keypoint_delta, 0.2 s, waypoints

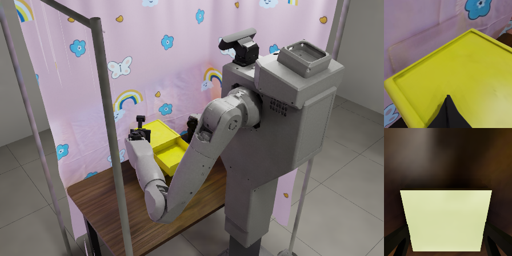R -3 1363 1753, -4 100 1, -99 -4 10, 76. L -253 1146 1627, 9 43 90, 100 0 -10, 0. Camera 1379, 0 56 83, 100 0 0

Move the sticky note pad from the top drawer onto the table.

R499499502494500501508500501 L500500500500500500500500500
